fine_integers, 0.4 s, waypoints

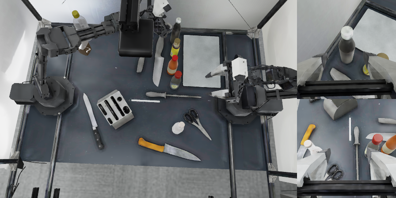R 1 -244 298, -1 81 -58, 100 1 0, 62. L 334 -88 203, 42 -67 -61, -85 -52 0, 61. Camera -267 -27 1037, 26 1 -96, 5 -100 0
56,-24418,29782,-16437,-16507,-8450,6220,33416,-8752,20281,21760,-12156,10659,6084

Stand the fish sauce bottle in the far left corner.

89,-24421,29762,-16458,-16510,-8424,6220,33190,-9634,21760,21417,-12192,10936,6220
